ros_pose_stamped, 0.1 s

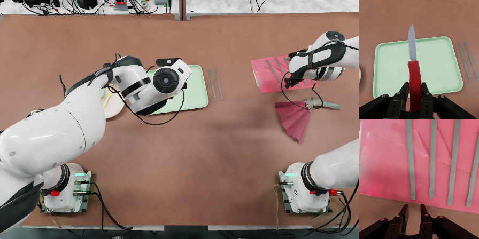R 465 -550 51, 0 0 -100, 34 -94 0, 25. L 361 56 223, 46 1 -89, 1 -100 0, 27. Camera -97 12 1028, 36 1 -93, 0 -100 -1
right_pose: {position: {x: 0.4650, y: -0.5504, z: 0.0508}, orientation: {x: 0.985, y: 0.171, z: 0.000, w: 0.001}}
right_gripper: {position: 0.0246}
left_pose: {position: {x: 0.3612, y: 0.0562, z: 0.2228}, orientation: {x: -0.972, y: -0.005, z: -0.236, w: 0.003}}
left_gripper: {position: 0.0269}

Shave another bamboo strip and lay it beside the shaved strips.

right_pose: {position: {x: 0.4667, y: -0.5491, z: 0.0503}, orientation: {x: 0.985, y: 0.172, z: 0.000, w: 0.001}}
right_gripper: {position: 0.0245}
left_pose: {position: {x: 0.3612, y: 0.0562, z: 0.2229}, orientation: {x: -0.972, y: -0.006, z: -0.237, w: 0.003}}
left_gripper: {position: 0.0000}
